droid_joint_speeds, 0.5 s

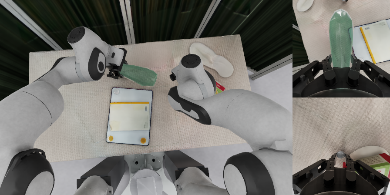R joints -26 17 26 -137 -23 138 -55, 439 -263 43, -21 -13 -97, 49 -87 1, 27. L joints 19 26 -34 -115 -9 136 62, 578 51 131, -7 -34 -94, -93 37 -6, 56. Camera 278 -36 985, 17 -2 -98, -9 -100 0

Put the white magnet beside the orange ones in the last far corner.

[0.05, -0.05, 0.09, 0.05, 0.16, -0.12, 0.17, 1.00, -0.10, -0.39, 0.12, -0.30, 0.45, 0.09, -0.23, 0.81]
